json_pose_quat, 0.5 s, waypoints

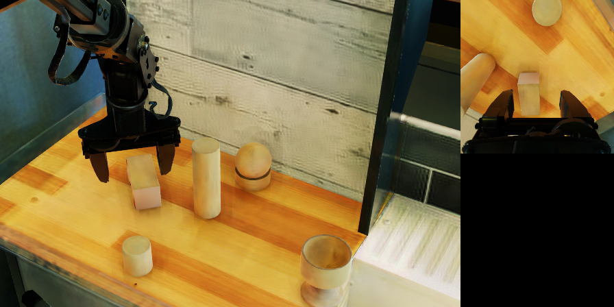R 341 169 62, 13 13 -98, -71 70 0, 56. Camera -100 -238 524, 67 43 -61, 54 -84 0
{"arm": {"position": [0.341, 0.169, 0.062], "rotation": [0.085, -0.385, 0.918, 0.037], "gripper": 0.056}}

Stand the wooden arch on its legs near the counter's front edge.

{"arm": {"position": [0.370, 0.181, 0.057], "rotation": [0.075, -0.389, 0.918, 0.031]}}
